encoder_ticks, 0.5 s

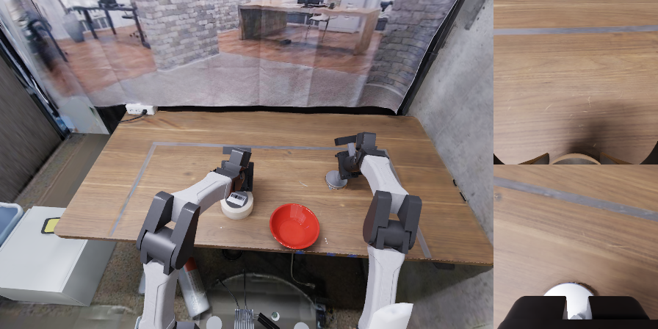R joints -8 143 125 -37 -14 -19, 584 -301 28, 58 17 -80, 27 -96 -1, 0. L joints -21 120 88 -15 -14 -14, 502 92 55, 70 -1 -71, -2 -100 0, 59. Camera -59 23 824, 65 4 -75, 6 -100 -1
1959,3677,3467,1626,1887,1833,0,1812,3416,3051,1877,1889,1888,59

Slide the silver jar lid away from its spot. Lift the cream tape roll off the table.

1960,3683,3471,1618,1890,1840,0,1781,3287,2905,1780,1896,1845,60
